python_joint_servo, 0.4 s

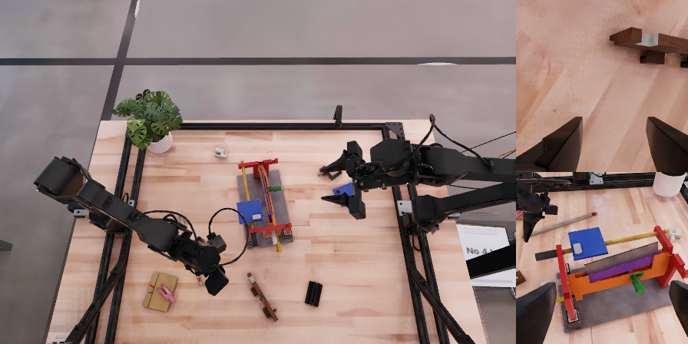R joints -4 54 53 -32 0 0, 24 -148 279, 7 84 -54, 100 -8 0, 69. L joints -24 93 46 -11 0 -63, -159 123 66, -22 -49 -84, -72 -50 48, 38. Camera -303 8 1029, 43 1 -90, 1 -100 -1
right.servo_j([-0.067, 0.941, 0.924, -0.552, 0.001, 0.007])
right.gripper.move(0.069)
left.servo_j([-0.414, 1.619, 0.798, -0.192, 0.004, -1.106])
left.gripper.move(0.038)

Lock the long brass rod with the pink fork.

right.servo_j([-0.072, 0.923, 0.914, -0.551, 0.001, 0.009])
right.gripper.move(0.068)
left.servo_j([-0.597, 1.695, 0.959, -0.600, 0.002, -0.679])
